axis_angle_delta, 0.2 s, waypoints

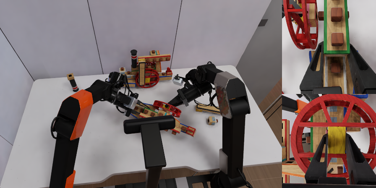R 299 -129 125, -21 88 -42, 26 -37 -89, 24. L 287 -29 117, -30 -85 -44, -75 49 -43, 31. Camera -175 45 830, 62 -7 -78, -11 -99 0

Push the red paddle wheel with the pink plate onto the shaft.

right position: -0.1 0.1 -0.2; rotation: 0.00 -0.96 -0.29 0.4; gripper: 0.0
left position: 0.0 0.0 0.0; gripper: 0.0
